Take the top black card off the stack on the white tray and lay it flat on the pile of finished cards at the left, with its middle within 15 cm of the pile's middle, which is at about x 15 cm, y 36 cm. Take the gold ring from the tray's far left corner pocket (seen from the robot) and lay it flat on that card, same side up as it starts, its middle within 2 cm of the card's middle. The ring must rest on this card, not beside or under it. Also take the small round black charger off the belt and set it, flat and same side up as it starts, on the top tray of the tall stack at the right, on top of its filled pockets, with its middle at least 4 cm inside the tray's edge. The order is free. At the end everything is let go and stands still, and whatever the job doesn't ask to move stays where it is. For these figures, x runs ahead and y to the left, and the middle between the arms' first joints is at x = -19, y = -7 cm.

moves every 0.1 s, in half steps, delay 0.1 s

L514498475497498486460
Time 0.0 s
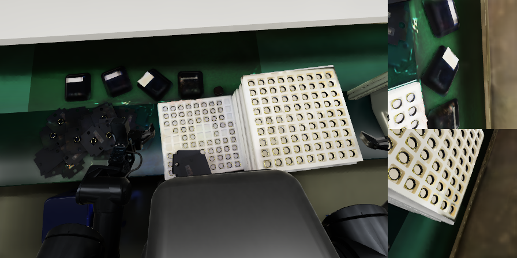C578 R637652289457557570583496555107e602642194 L447689298506558581600500492107e440644170

L528498448494496472460
L527500434492496467460e502466446
L525500434492496467460e490460447
L521500433492496469463
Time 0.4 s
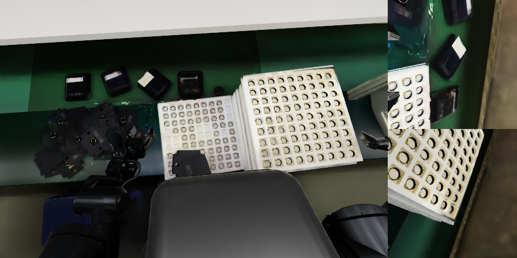C578 R637652289457557570583496555107e602642194 L453688287518559579597476495054e442639163

L525500434490496467475
L525500434490494467490e493454451
L525498434492494469500e479448450
L525504430490496471500
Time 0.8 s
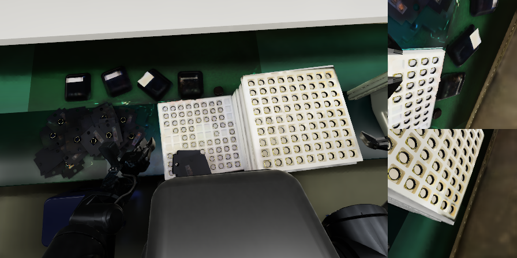C578 R637652289457557570583496555107e602642194 L460687274530556577588453500029e442631153

L529504432490496467500
L528500436492496467500e484446463
L529502434490496469500e470444466
L535506428490498469500
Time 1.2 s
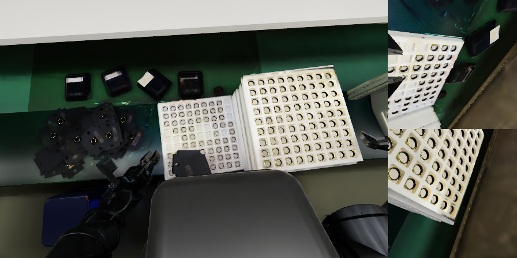C578 R637652289457557570583496555107e602642194 L466686262541552575574433505029e441621145

L537502432490498465500
L537504434490496465500e475454480
L536502436490496467500e465454484
L545504431488498467500
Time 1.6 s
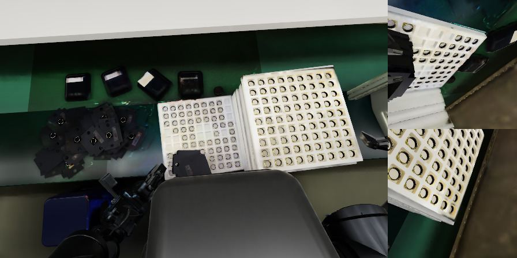C578 R637652289457557570583496555107e602642194 L474685249552544574555417511029e438612141

L542502437490496467500
L540502447492496469500e482476495
L533504456494498474500e472484500
L531504460493500480500
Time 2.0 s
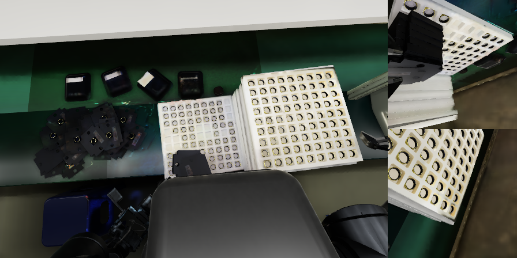C578 R637652289457557570583496555107e602642194 L481685239559535573535408516029e436607139

L518502477495498490500
L515500483497498490500
L515500483499498488500e480498505
L515502481497500490500e476498506
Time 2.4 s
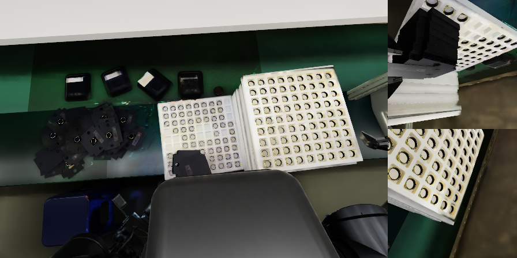C578 R637652289457557570583496555107e602642194 L484685235560531574527405519029e434606139

L517500481497502492500
L513500487499500492500
L513500487499498492500
L513500487499498492500
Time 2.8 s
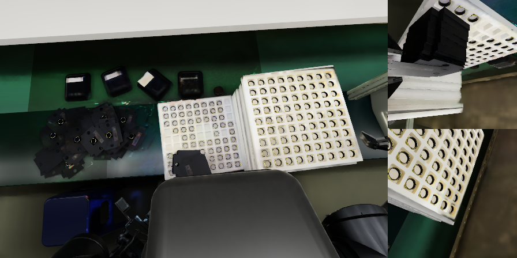C578 R637652289457557570583496555107e602642194 L487685232562529573522404520029e432605140

L511500489499500492500e486500505
L507502492e484500505
L504500496
hold
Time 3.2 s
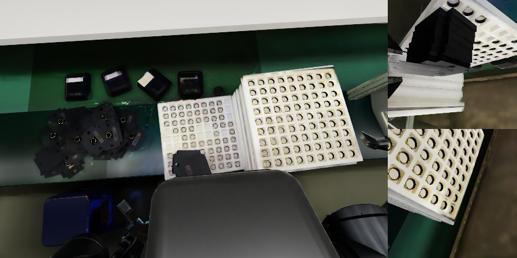C578 R637652289457557570583496555107e602642194 L488685231563528573518404521029e431606140

hold
hold
L506506506511500489487
L511514511523500480487
L513524517526500478491
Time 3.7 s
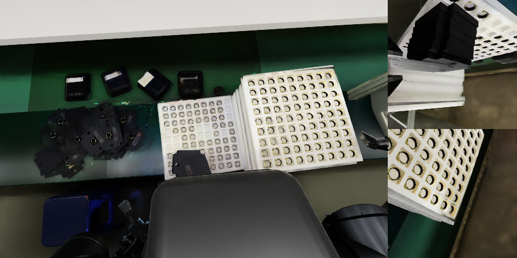C578 R637652289457557570583496555107e602642194 L490686231565516575511401512018e432610142

L517522521524500478500
L518516525515500487500
L520510527506500496500
L520500525e495520516
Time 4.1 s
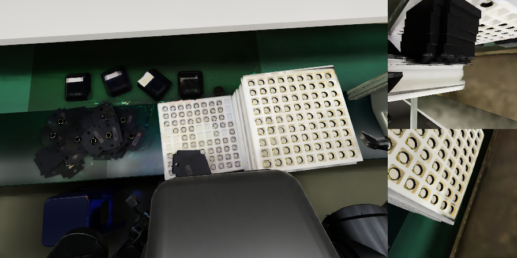C578 R637652289457557570583496555107e602642194 L493689236566500575500400500016e434621147

L520500523e493516514
L515500513
L507500511
L504500506500498500484
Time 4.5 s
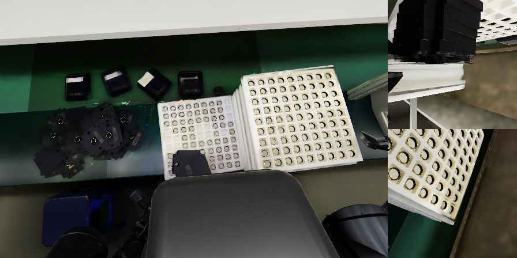C578 R637652289457557570583496555107e602642194 L496689239566500575500400500017e434623149

L502500502500498500484
L502500500500500500493e492500503
Le492500503
hold
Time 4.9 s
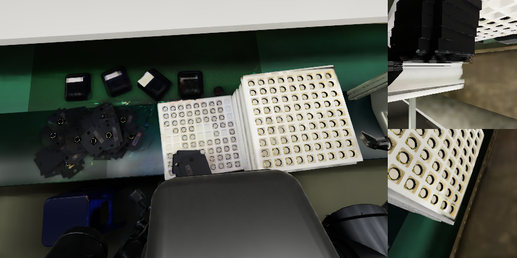C578 R637652289457557570583496555107e602642194 L496689239565500576500400499001e434623149

hold
L496490496
L494478494
L491450491
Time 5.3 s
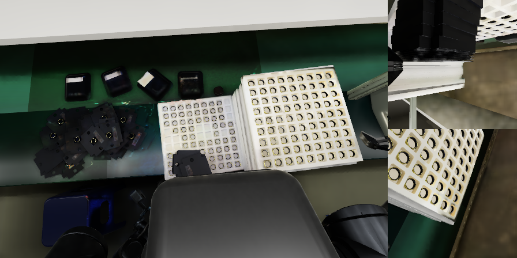C578 R637652289457557570583496555107e602642194 L496687239565500576500400500001e432621148

L489428489
L493452489
L496486494
hold
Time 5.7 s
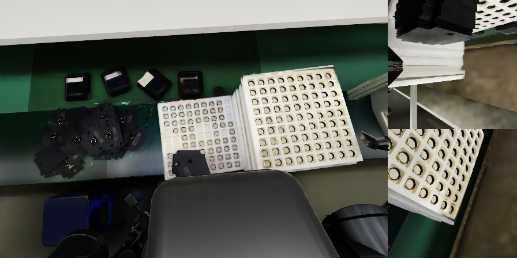C578 R637652289457557570583496555107e602642194 L495678237565500576500400500001e429615145

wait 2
L471502508498496500500
L445506516496492502500
L435510518498492504500
L435510518498492504500
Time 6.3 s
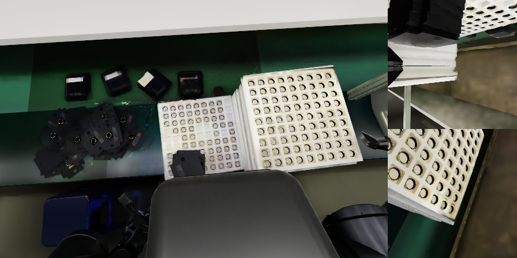C578 R637652289457557570583496555107e602642194 L485679240562502579501400502001e427614145

L433510517496492504500
L433510517496492504500
L433512517496492504500
L433512517496492504500
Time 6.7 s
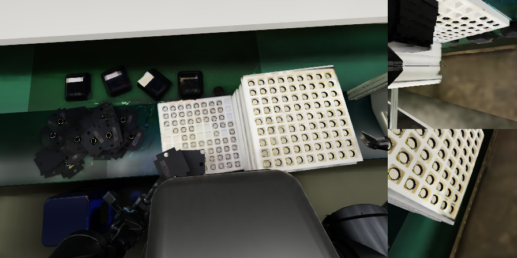C578 R637652289457557570583496555107e602642194 L471680244556505583502400504001e423613147

L435510518496492504500
L435510518496492504500
L433510517496492504500
L433508517496492504500
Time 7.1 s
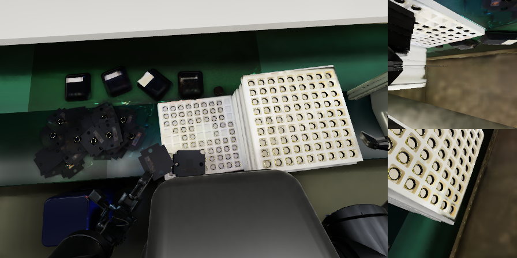C578 R637652289457557570583496555107e602642194 L458682248551508586504400508001e419612148

L433508519496494504500e492500505
L433508519496494504500e492502505
L430504523498490504500
L432504521498490504500
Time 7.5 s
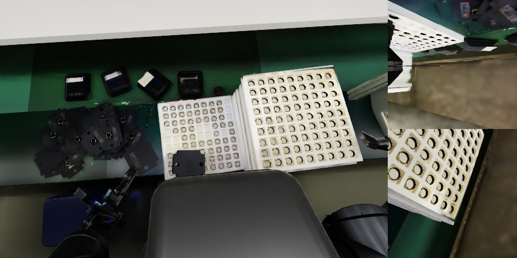C578 R637652289457557570583496555107e602642194 L444683252545512588505401511001e416612150

L432504521498492504500
L432502521496492504500
L432500521496492504500
L434500522498492504500
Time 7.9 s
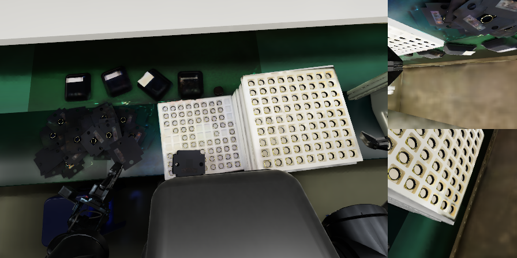C578 R637652289457557570583496555107e602642194 L430684256539515591506401514001e413611152

L432502521498492504500
L432502521496492504500
L432502523496492504500
L432500523498492504500
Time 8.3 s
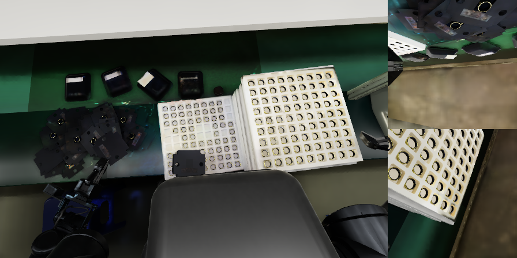C578 R637652289457557570583496555107e602642194 L416684260533519592507402517001e409611155

L432502523498492504500
L432502523496492504500e489512517
L434504524496492504500e491514517
L432502525498490502500
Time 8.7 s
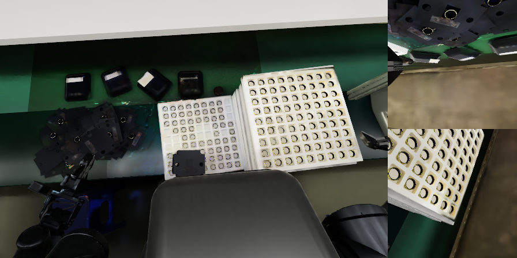C578 R637652289457557570583496555107e602642194 L402685265527522594509403521001e406613159

L432508523498492502500
L432512523498492504500
L434516524498492504500
L438520522496492502500
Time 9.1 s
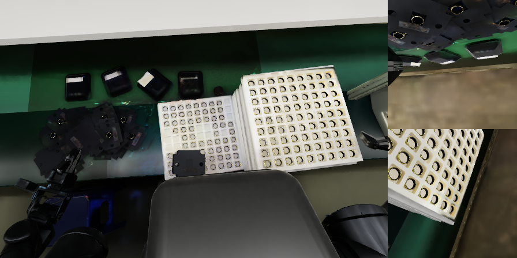C578 R637652289457557570583496555107e602642194 L388688269521525595509403523001e402615164

L440526522496492502500
L442530520496492504500
L444534520498490502500
L447538518498490502500
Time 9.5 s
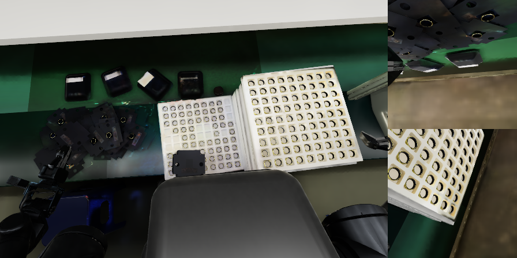C578 R637652289457557570583496555107e602642194 L376694273514528595509404527001e399619172

L457542517498492502500
L461542515498494502500
L471538514498496502500
L479530513498496502500
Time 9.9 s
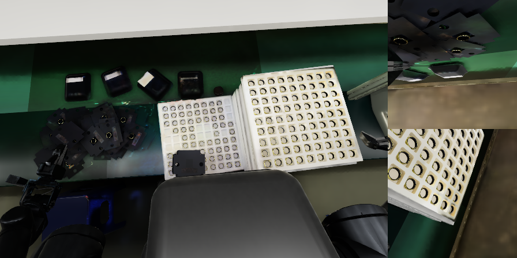C578 R637652289457557570583496555107e602642194 L367702275508530595509405529001e398624180

L487522509
L492516505500498500500
L496512504e507514511
L500508502
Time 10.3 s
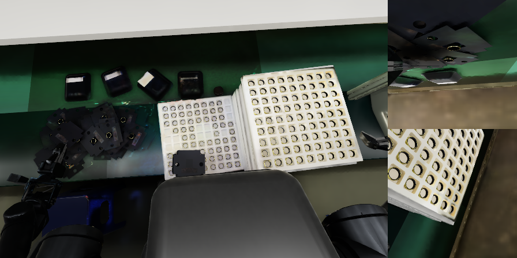C578 R637652289457557570583496555107e602642194 L365706276507531595510405531001e398626184

L498502502502498500516
L500500502500500500516
L502500502500500500512
hold
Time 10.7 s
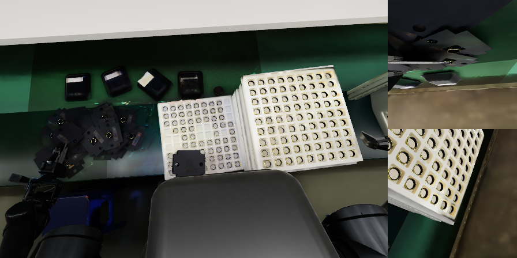C578 R637652289457557570583496555107e602642194 L365707276506531595509405530016e399627184

hold
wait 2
L499502482496500500500
L498504466490500497500
L497508456486498497500
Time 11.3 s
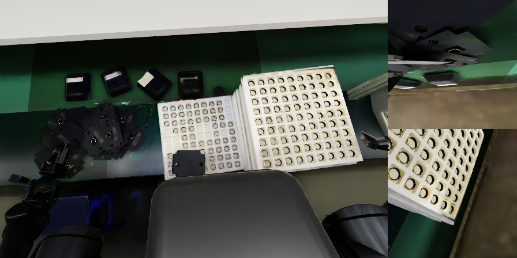C578 R637652289457557570583496555107e602642194 L365707273506534594508406533016e399626182

L499506456488498499500
L499464460480500499512
L498424464470498498512
L499438480482502501508
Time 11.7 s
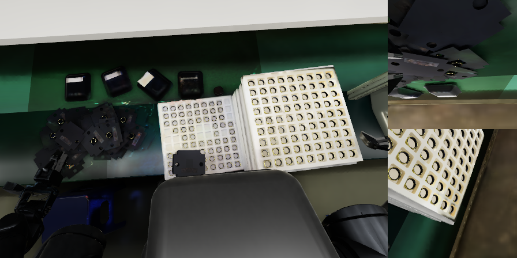C578 R637652289457557570583496555107e602642194 L364701266505548588505412548026e398619174

L503480488
L502502494
hold
hold
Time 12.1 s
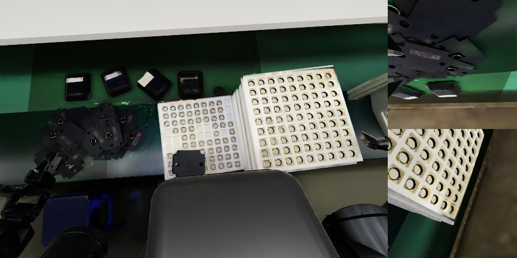C578 R637652289457557570583496555107e602642194 L365698264506550586507413550027e398614169

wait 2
L525498514499504508500
L550496527497510516500
L564494532497512518500
L560496532497512518500
L562498530499512518500
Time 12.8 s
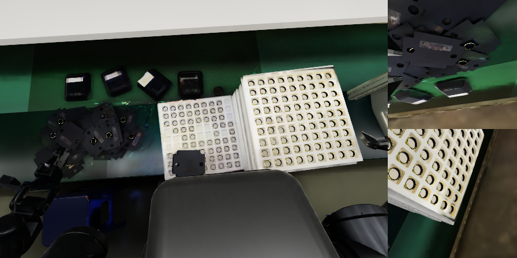C578 R637652289457557570583496555107e602642194 L375698271506553584522417551027e400614166

L564500530497512518500
L566500531497512516500
L564496534499514516500
L564500532497512518500
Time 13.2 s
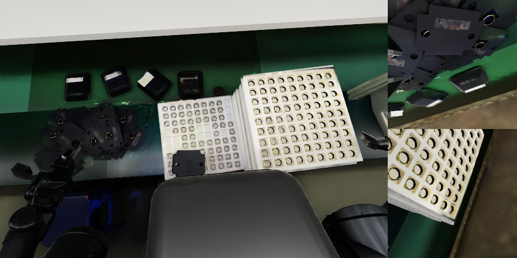C578 R637652289457557570583496555107e602642194 L388698277506556582538422550027e402616165

L564500534497512518500e516524503
L566498535499514516500e516526507
L564496536499512516500
L564496536499512518500
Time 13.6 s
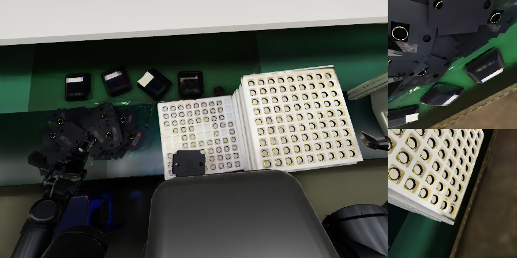C578 R637652289457557570583496555107e602642194 L400698283505560580553431549027e404620167

L566498537499512518500
L564498534497512518500
L566496537497514516500
L564496536499514516500
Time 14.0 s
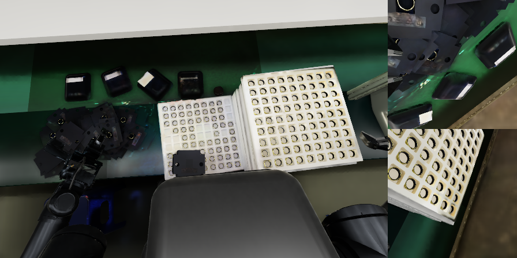C578 R637652289457557570583496555107e602642194 L412698290503563578566440545027e404624171

L564496536499512518500
L566496537499512518500
L566496539499514516500
L566498537497514516500
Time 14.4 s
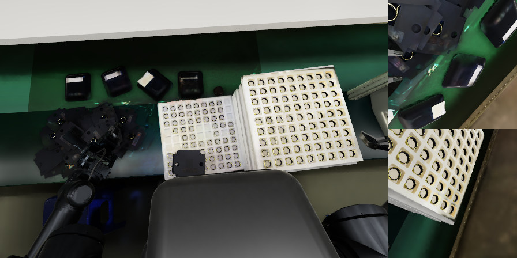C578 R637652289457557570583496555107e602642194 L425698296501565576578451540027e405630178

L566496539497514518500
L566496539499514518500e521538542
L566498539499512518500e527540542
L566500539499512516500
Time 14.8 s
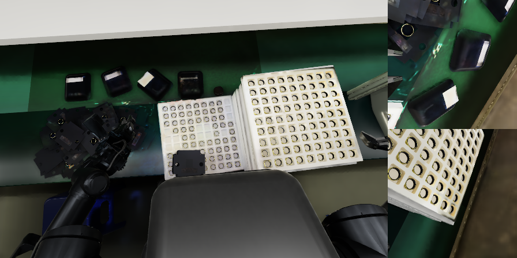C578 R637652289457557570583496555107e602642194 L437699303498567574587465534027e408636186

L566500539499514516500
L564504536497512518500
L566506539497512518500
L566508539499514518500
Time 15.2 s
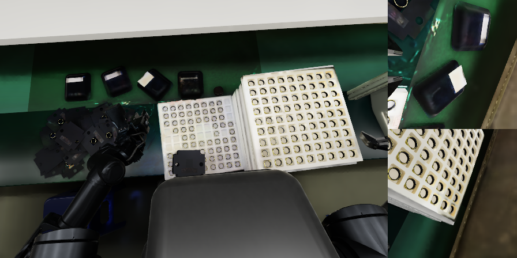C578 R637652289457557570583496555107e602642194 L449700309496569572594478526027e413642196

L562510538499514518500
L539506523499508508500
L533506522499506508500
L535514520497508512500
